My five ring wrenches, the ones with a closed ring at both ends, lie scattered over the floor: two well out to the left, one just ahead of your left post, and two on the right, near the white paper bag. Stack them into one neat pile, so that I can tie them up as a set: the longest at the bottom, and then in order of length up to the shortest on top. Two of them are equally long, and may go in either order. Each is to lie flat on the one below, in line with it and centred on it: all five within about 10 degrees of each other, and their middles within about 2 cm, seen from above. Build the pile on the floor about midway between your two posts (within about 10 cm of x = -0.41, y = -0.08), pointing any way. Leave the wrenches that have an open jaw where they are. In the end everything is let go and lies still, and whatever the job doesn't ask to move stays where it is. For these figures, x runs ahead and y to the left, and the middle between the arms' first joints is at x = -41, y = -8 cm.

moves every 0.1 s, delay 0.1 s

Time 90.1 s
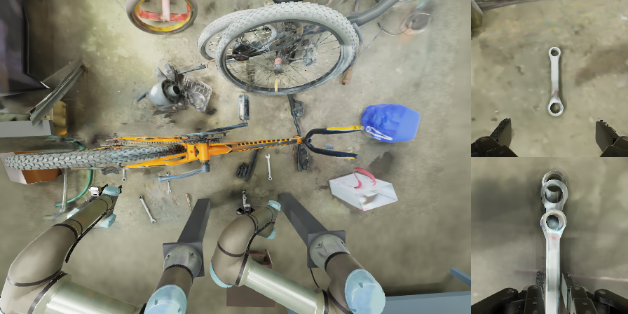C599 R527801113500600500600500502034 L304788163501597524600500493088

R499485500500500500540
R499470500500500500540
R496461519500502500530
R494464538500504501518
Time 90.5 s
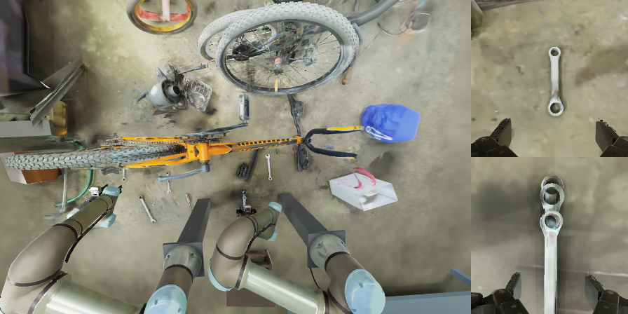C599 R527793114500600500600500502082 L304788163501597524600500493088

R495466553500506501506
R498465552500506500500
R502465552500506500500
R505465551500506500500
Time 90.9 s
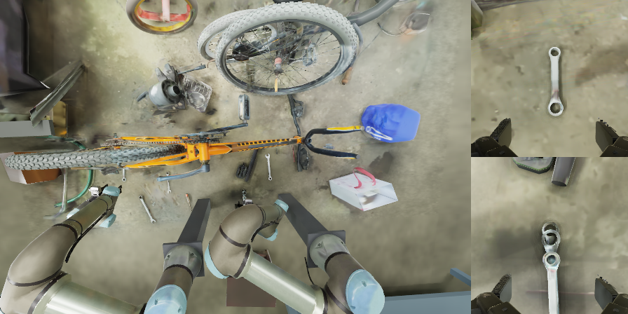C599 R526781134500600499600500494088 L304788163501597524600500493088

R511466551500506500500
R512465550500506500500
R517465549500506500500
R519465548501506500500
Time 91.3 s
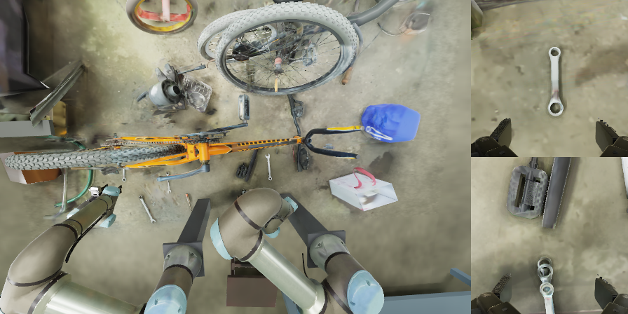C599 R531768152499600499599500487088 L304788163501597524600500493088

R524466546501506500500
R526466545501506500500
R530466543500506501500
R531465541500506501500
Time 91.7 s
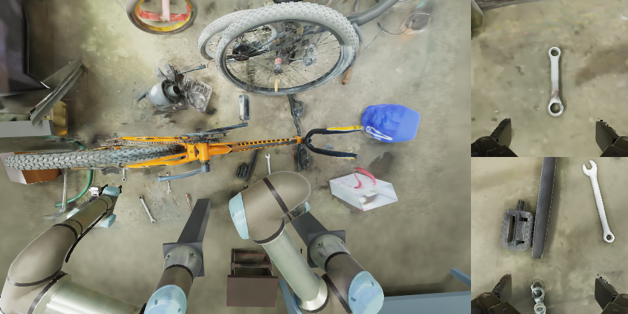C599 R541756168499600500598501480088 L304788163501597524600500493088

R535465538500506500500
R537465536500506500500
R541466532500506500500
R542466530500506500500
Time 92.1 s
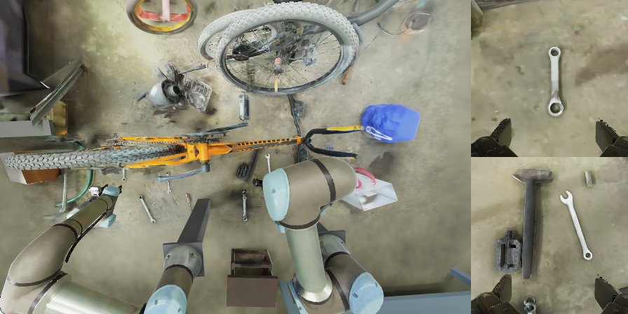C599 R554743181499600500596501472088 L304788163501597524600500493088

R544465526500506500500
R546465524500506500500
R548465519500506500500
R549466516500506500500
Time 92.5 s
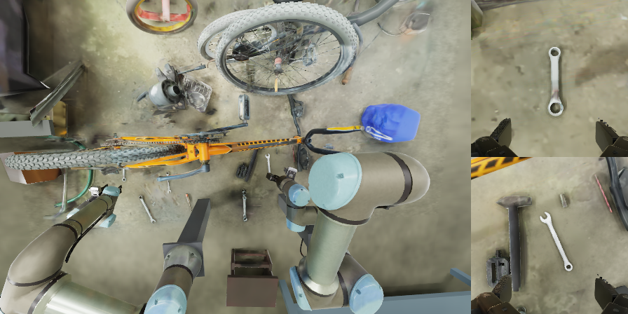C599 R571731190499600500594501465088 L304788163501597524600500493088

R550466512500506500500
R551466509500506500500
R532478505500504500500
R514490502
